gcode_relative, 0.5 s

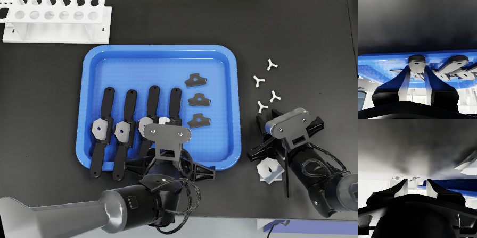R 310 -186 19, 81 34 -48, -41 91 -5, 31. L 226 20 41, 62 -7 -78, 9 100 -2, 23. Camera -3 0 846, 35 0 -94, 1 -100 0

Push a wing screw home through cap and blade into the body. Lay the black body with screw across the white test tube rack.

T1 G91 G1 X0.4 Y0.3 Z-1.1 A0.0 B0.0 C0.1 S31.6
T2 G91 G1 X0.0 Y0.0 Z0.0 A0.0 B0.0 C0.0 S0.0
